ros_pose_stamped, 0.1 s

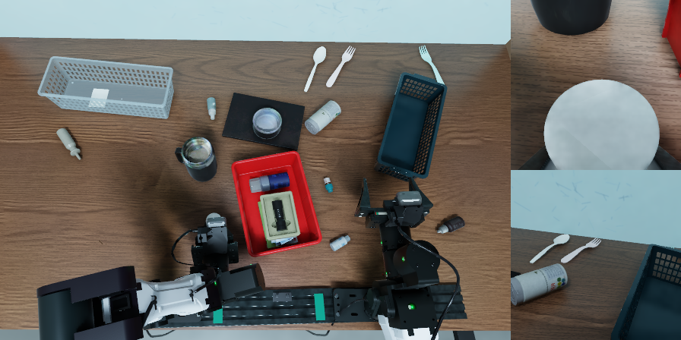R 241 -249 188, 100 -2 -4, -1 -99 11, 92. L 181 127 43, 87 8 -48, 8 -100 -2, 38. Camera 4 45 891, 36 -2 -93, -1 -100 2
right_pose: {position: {x: 0.2408, y: -0.2494, z: 0.1883}, orientation: {x: 0.721, y: 0.033, z: 0.691, w: 0.045}}
right_gripper: {position: 0.0922}
left_pose: {position: {x: 0.1806, y: 0.1269, z: 0.0427}, orientation: {x: -0.859, y: -0.031, z: -0.510, w: 0.031}}
left_gripper: {position: 0.0376}

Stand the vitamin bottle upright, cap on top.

right_pose: {position: {x: 0.2408, y: -0.2494, z: 0.1885}, orientation: {x: 0.721, y: 0.033, z: 0.691, w: 0.045}}
left_pose: {position: {x: 0.1791, y: 0.1276, z: 0.0404}, orientation: {x: -0.863, y: -0.028, z: -0.504, w: 0.028}}
left_gripper: {position: 0.0616}
